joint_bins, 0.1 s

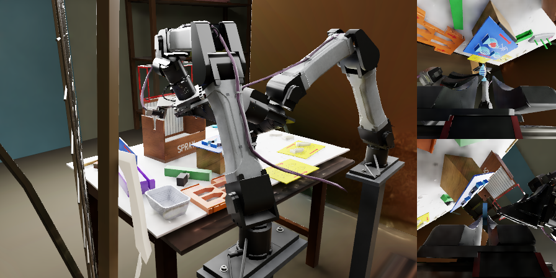R joints 73 118 89 -34 60 -73, 286 57 163, 90 -5 -44, 36 67 65, 11. L joints -18 119 116 -85 28 -64, 336 86 186, -11 -46 -88, 72 -65 24, 36. Camera -345 777 427, 68 -67 -31, -71 -71 -1

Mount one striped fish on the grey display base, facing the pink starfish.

122 116 120 113 121 140 0 128 128 128 128 128 128 105
